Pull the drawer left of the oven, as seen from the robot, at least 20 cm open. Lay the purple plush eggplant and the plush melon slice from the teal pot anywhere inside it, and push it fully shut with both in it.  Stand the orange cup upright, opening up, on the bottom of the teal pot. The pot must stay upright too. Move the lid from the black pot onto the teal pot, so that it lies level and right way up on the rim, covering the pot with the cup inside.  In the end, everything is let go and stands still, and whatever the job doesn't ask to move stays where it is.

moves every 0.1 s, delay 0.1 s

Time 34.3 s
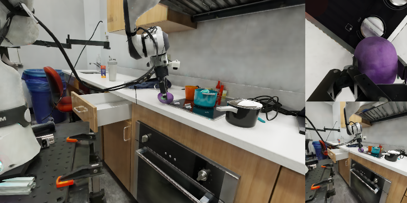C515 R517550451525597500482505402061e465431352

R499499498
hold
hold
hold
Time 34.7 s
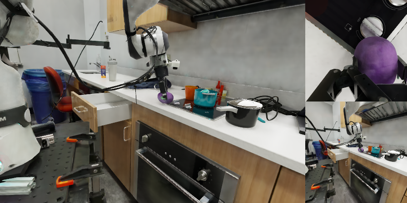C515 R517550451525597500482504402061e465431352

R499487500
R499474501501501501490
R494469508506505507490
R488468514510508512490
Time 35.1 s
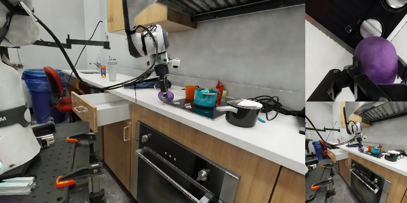C515 R517547451525597501480506402061e464430351

R481477524512508516490
R476485533514507517490
R477492534512505515490
R474496540512505515490
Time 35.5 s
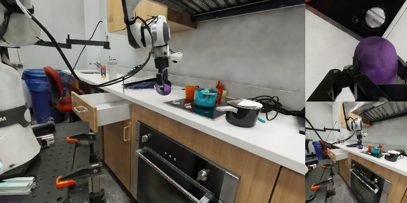C515 R512539456514598510469514406061e463428348

R473499544512506515490
R471500549513507516490
R478501540510505513490
R475501540510505513490e515520509
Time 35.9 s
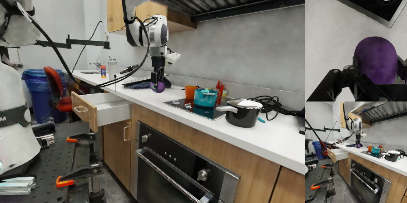C515 R504538465505598519462519409061e465430348

R472500542510505514490e514520510
R468500545511506515490
R475500537509505512490
R472500536509505512490
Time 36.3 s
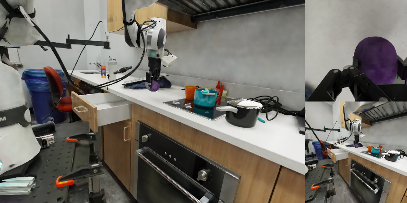C515 R496538474496596528455523414061e467433350

R469499536510506513490
R462499538511507514490
R468499531508505512490
R464499528508505512490
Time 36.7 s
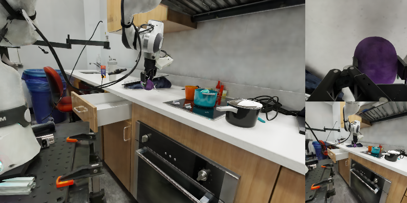C515 R488538483490593536448526419061e469436352

R460498527509505513490
R454497528510506515490
R463498523508504512490
R462499521508505512490
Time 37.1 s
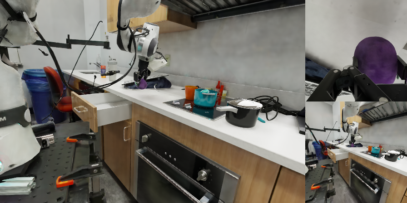C515 R478538488484588544440527424061e470438353

R459499521508505513490
R452499521509506514490
R461499518507504512490e505510507
R460501517507504511490
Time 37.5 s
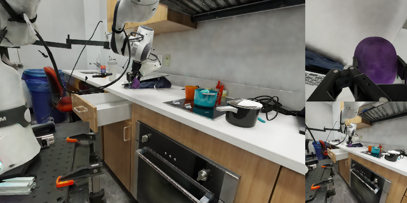C515 R466538492478583551434526430061e471440353

R460503516507504511490
R455506516507505512490
R464506514505503509490
R463508514505503509490
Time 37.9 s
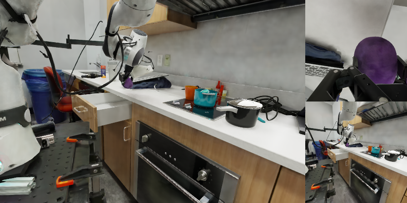C515 R455539495473577558428524435061e471440355

R461509515505503510490
R455512516505503511490
R463510514504502509490
R463513514504502509490
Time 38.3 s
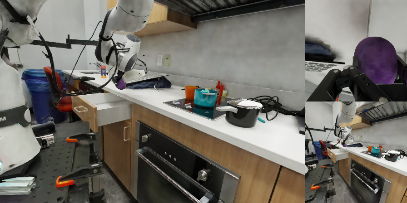C515 R444542497469572562424521438061e471442359

R462515515504502509490
R457518515504502509490
R464515514503501508490
R463518515502501507490
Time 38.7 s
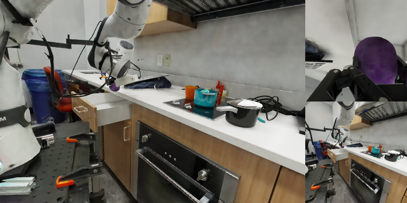C515 R433546498466568565421517441061e470444366

R463521516501501507490
R459526516501501507490
R466522514500500506490
R466526515499500505490
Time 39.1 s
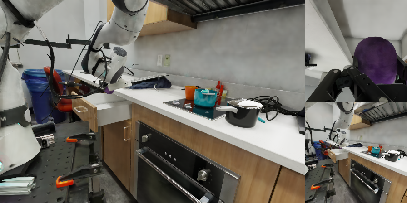C515 R423551500463565567419514442061e469447373

R467529517498500504490
R465534519497500503490
R470528519498500503490
R471532520496499501490
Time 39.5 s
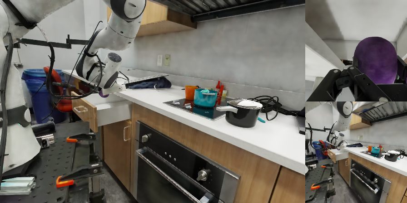C515 R415558501462565566419510443061e465450381

R473538521495498500490
R472544521493498499490
R476537519494498500490
R478538519494497499490
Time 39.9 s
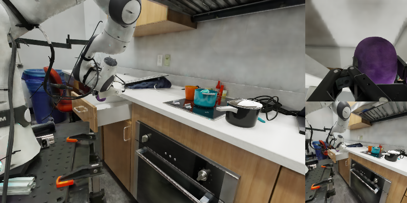C515 R409566504462568562419509442061e460452390

R482538517493497499490
R485540515492497498490
R485539514492497498490
R485534513493497499490
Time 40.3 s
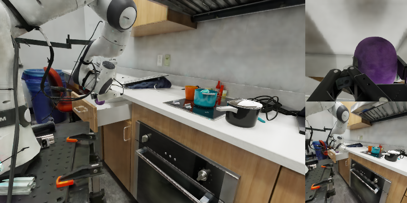C515 R406573507463572559420508441061e456455396

R485531511495497500490
R486528509496498501490
R487528507496498501490
R487527507496498501490
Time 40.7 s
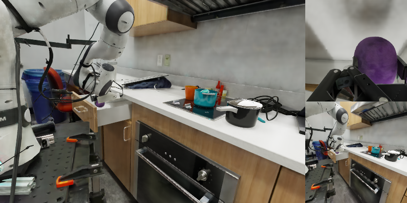C515 R405578509464574557420508440061e453458400

R487526507496498501490
R486526507497498501490
R486524506497498501490
R486522505497497501490
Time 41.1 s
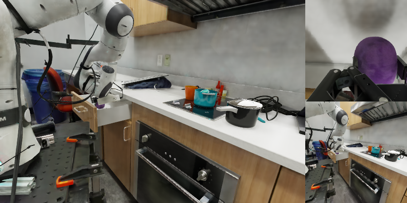C515 R405581510464574557420507440061e453460401

R487519505497497501490
R488517504497497500490
R488516503497497500490
R487516503497497500490
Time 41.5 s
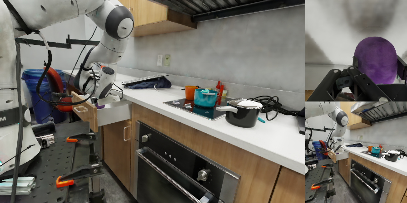C515 R405582510464574557420507440061e453462402

R489514503498497500490
R493511503
R498506501
R501502500
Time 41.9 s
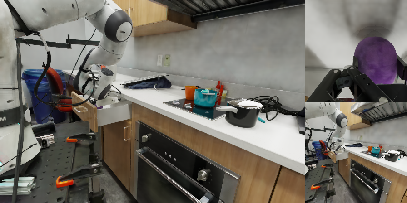C515 R401586511463575555421505439061e452464403

R502500499
R502498499
R501498498
R500498498
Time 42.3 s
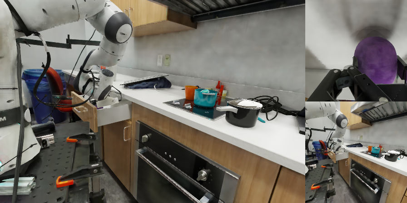C515 R402587512463575555422506438061e452465404

R500498498
R500498498
R500498498
R500498498
R500498498
R500498498499500500529
R500498498499500500529
R500498498499500500529
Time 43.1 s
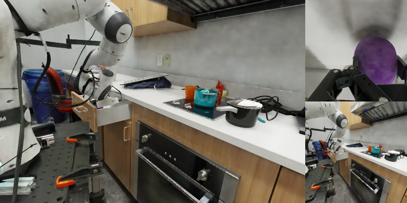C515 R402587511463575554422506438064e452465404

R500497498500500500521
R500498498500500500513
R500498498
hold
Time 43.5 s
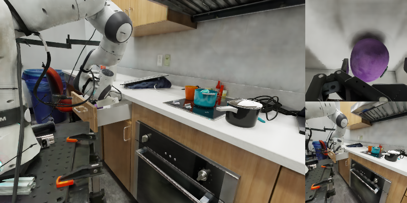C515 R402586511463575554422506438089e452465403

hold
hold
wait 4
R505489493
R510479486
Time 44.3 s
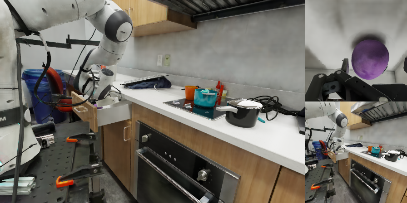C515 R402586511463575554422506438089e452464402

R520463475500503502500
R528452466500505504500
R537447460498508504480
R543446458497510504480
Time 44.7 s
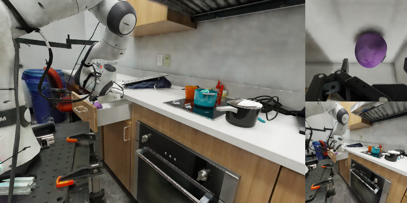C515 R407576506462574556419504441087e457457395

R548450459494511503483
R551453462492512502492
R548461469492511500500
R545467476492510499500
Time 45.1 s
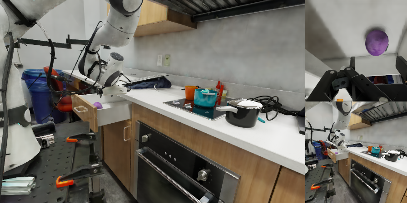C515 R423562496466574557414499450069e464445379

R540472481492509498500
R527480489494507499500
R529481491495507498500
R533481491494508498500
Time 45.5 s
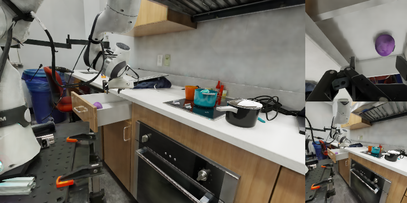C515 R435555489471578555410497456069e463436369

R540479491494509498500
R533482494495508498500
R536481494495508498500
R538482494495508498500
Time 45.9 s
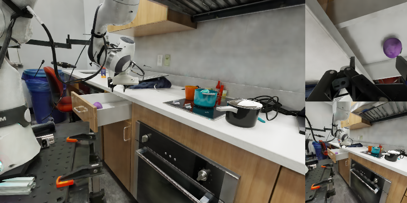C515 R444551486476582552407497462069e461431364

R544480493494509498500
R537482497496508498500
R539482498495508498500
R541482498495509499500
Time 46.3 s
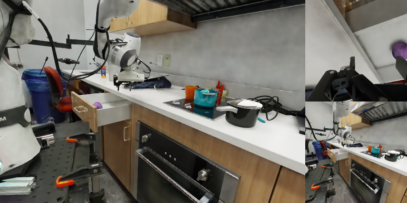C515 R455548482480585549405496469069e459427360

R547481498494510499500
R538483500496508499500
R540484500496508499500
R542484499496508499500
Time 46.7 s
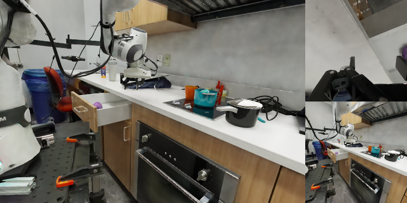C515 R466546479484588545403496475069e458424357

R548483497495509499500
R540485499496508499500
R542486498496508499500
R545488497495509499500
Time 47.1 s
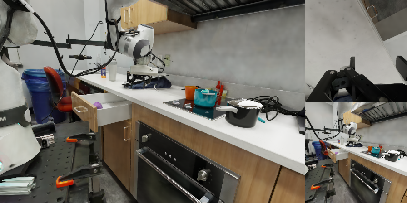C515 R476543476487590542402495481069e457423356

R551487495494510499500
R543488498496508499500
R544488498496508499500
R545489497495509500500
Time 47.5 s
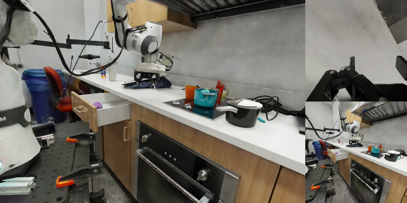C515 R487541473490592537401494488069e457423355

R551489495495510500500
R542490499496508500500
R543490499496508500500
R544490499496509500500
